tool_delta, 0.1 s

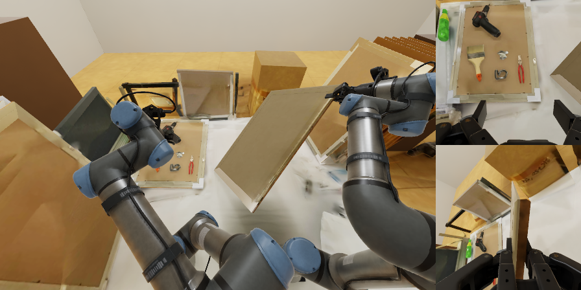R 501 409 669, -46 55 70, 73 68 -6, 17. L -247 531 511, 0 87 49, 100 2 -4, 87. Camera 972, -1 73 68, 100 1 0

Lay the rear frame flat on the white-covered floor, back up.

R499511501501500502484 L500500500500500500501
